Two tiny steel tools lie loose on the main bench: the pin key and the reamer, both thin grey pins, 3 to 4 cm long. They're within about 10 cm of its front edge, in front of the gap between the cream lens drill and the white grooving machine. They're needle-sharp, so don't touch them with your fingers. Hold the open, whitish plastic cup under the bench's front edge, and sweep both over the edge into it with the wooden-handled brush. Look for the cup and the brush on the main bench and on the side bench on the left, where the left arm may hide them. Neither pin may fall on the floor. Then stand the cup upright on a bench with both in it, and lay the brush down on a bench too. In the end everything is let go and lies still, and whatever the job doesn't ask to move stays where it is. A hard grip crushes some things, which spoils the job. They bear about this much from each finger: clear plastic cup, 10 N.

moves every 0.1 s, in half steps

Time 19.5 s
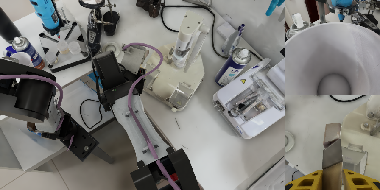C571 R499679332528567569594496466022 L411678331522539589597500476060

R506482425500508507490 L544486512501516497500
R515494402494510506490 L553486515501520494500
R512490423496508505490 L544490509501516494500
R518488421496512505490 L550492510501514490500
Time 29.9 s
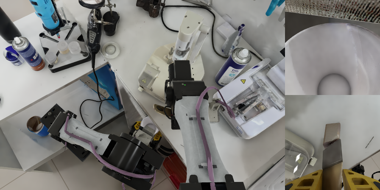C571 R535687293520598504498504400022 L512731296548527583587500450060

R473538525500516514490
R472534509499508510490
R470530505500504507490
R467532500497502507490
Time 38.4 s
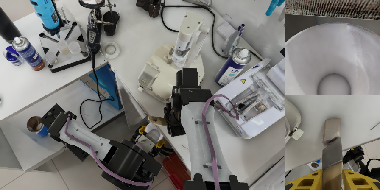C571 R525692290488599502518505402022 L516731290559527576579501439060

R455520494496504512490
R447518489494502513490
R440518485494502516490
R436516482492500517490
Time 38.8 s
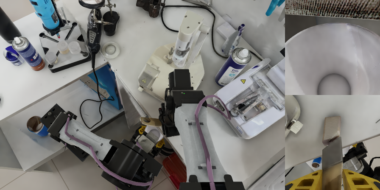C571 R522693290489599504518506402023 L516731290559527576579501439060

R436514479492502517490
R435512478490502518490
R436510475490504518490
R438510474489504517490
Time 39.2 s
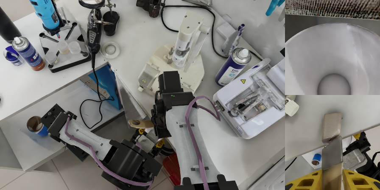C571 R516694289487599504519506402023 L516731290559527576579501439060

R440510475489504517490
R442508473489504517490
R445508474489504517490
R445508474489504517490
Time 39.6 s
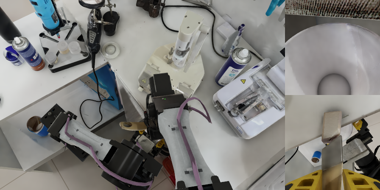C571 R510694288485599504518506402023 L516731290559527576579501439060

R457490478490504514490
R468474480490502514490
R486458485489504512490
R499444491492506510490
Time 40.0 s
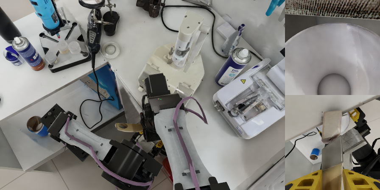C571 R507692286483599501518504402023 L516731290559527576579501439060

R527442501495512508490
R554448503494516506490
R554464498492516505490
R556472487492512503490
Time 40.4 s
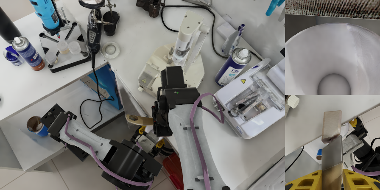C571 R516686288482598503509504400023 L516731290559527576579501439060

R558478476492510503490
R550480477494508502490
R559484469496508501490
R559492459496506501490
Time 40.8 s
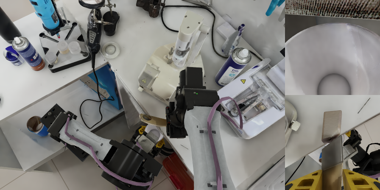C571 R525683286483599503503504400023 L516731290559527576579501439060

R554496455496506501490
R561500448496508501490
R556500451496506501490
R554500455496504501490
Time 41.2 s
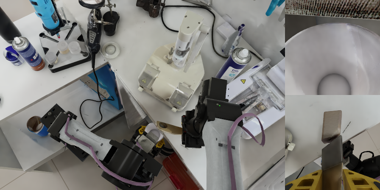C571 R537684280485599504497504400023 L516731290559527576579501439060

R534498468
R525500472497500502490
R520500472
R524500470495502503490
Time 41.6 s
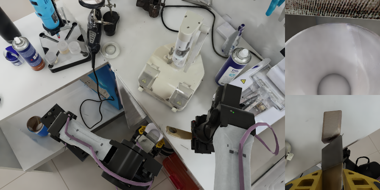C571 R542684277486599504495504400023 L516731290559527576579501439060

R520498475
R514498477497500502490
R510500479
R510498479497502502490
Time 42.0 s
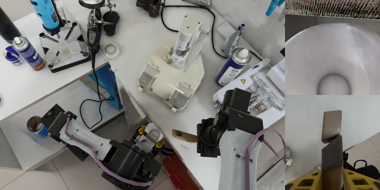C571 R546684275487599505494504400023 L516731290559527576579501439060

R510498482
R510498482
R503500483
R500500486496500505490
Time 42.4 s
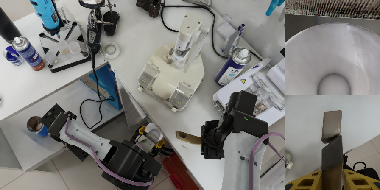C571 R548684274488599505493504400023 L516731290559527576579501439060

R494498487496500505490
R493498490496500505490
R493498490496502505490
R493498490496502505490
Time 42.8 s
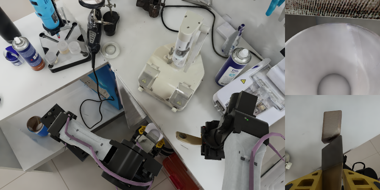C571 R548684273488599504494503400023 L516731290559527576579501439060

R495498492
R494498494
R494498499
R496498501
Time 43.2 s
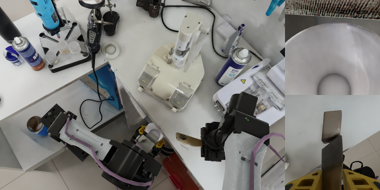C571 R548684272487599502493501400023 L516731290559527576579501439060

hold
hold
hold
hold
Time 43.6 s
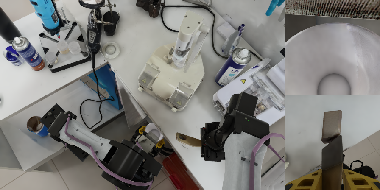C571 R548684272486599502493502400023 L516731290559527576579501439060

hold
hold
R475500516499490503490 L502500496500504500500
R449502531500482507490 L505500492500506500500
R448502534500482507490 L505500492500506500500
